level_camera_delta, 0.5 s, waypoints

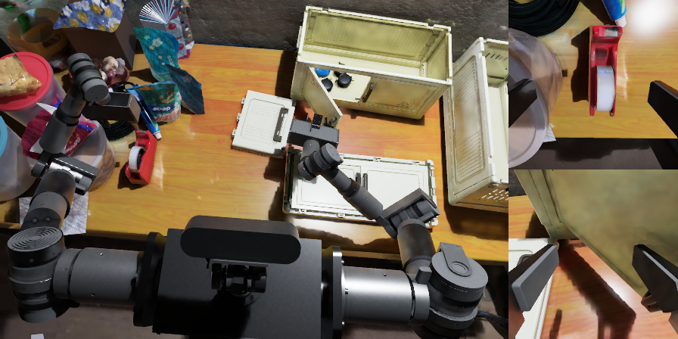R 224 1102 600, 22 54 82, 97 0 -26, 55. L -387 1028 530, 1 100 -1, 100 -1 -8, 80. Camera 1236, 2 93 35, 100 -2 0

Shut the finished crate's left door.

R525500510500500500499 L500500500500500500500
